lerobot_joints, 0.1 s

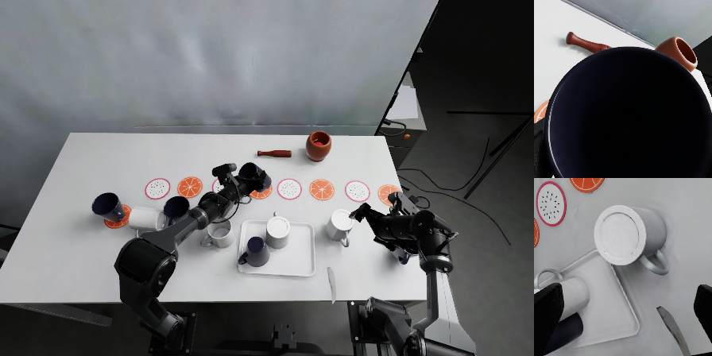R joints -11 60 -45 26 64 11, 224 -278 194, 41 28 -87, -51 -72 -47, 98. L joints -25 99 -60 7 -5 -49, 431 52 158, 77 -48 -43, -15 -78 60, 83. Camera -94 26 952, 55 -2 -84, -4 -100 0
{"right_j1.pos": -11.4, "right_j2.pos": 60.2, "right_j3.pos": -45.4, "right_j4.pos": 25.8, "right_j5.pos": 63.7, "right_j6.pos": 10.6, "right_grip.pos": 99, "left_j1.pos": -24.9, "left_j2.pos": 99.2, "left_j3.pos": -59.7, "left_j4.pos": 6.7, "left_j5.pos": -4.7, "left_j6.pos": -48.7, "left_grip.pos": 83}

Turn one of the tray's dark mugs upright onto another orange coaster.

{"right_j1.pos": -18.3, "right_j2.pos": 56.8, "right_j3.pos": -42.1, "right_j4.pos": 15.1, "right_j5.pos": 60.5, "right_j6.pos": 5.3, "right_grip.pos": 100, "left_j1.pos": -25.5, "left_j2.pos": 104.2, "left_j3.pos": -71.2, "left_j4.pos": 11.7, "left_j5.pos": 9.2, "left_j6.pos": -39.1, "left_grip.pos": 42}
